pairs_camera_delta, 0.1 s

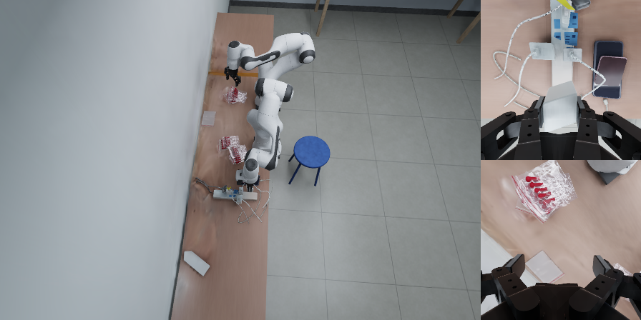R -60 -572 2112, -6 51 86, 71 62 -32, 85. L 60 172 1850, 0 45 89, 6 -89 45, 34. Camera 1936, 0 -45 -89

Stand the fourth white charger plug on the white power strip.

R: position x=+0 y=+0 z=+0 rotation rx=+0.0 ry=-0.1 rz=+0.0 | L: position x=+12 y=+19 z=+54 rotation rx=-0.2 ry=+0.4 rz=+0.1 grip=-14
